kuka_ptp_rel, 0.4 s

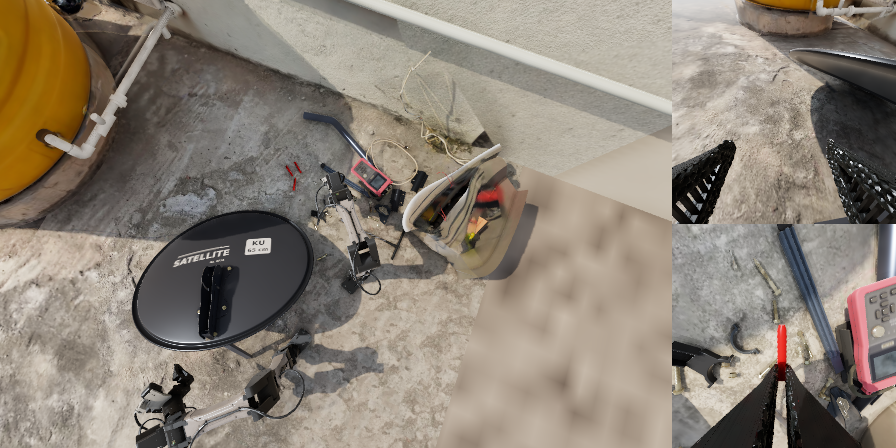R joints -29 96 72 -49 6 -14, 313 -426 103, 20 -24 -95, -31 -93 17, 10. L joints 63 91 94 -60 50 47, 278 497 297, 83 -4 -55, -2 -100 4, 94. Camera 95 -166 1301, 12 -12 -99, -74 -68 0

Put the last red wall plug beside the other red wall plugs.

R: PTP_REL {A1 4.83, A2 9.19, A3 7.10, A4 1.35, A5 -1.82, A6 3.88}
R: GRIP(0.0)
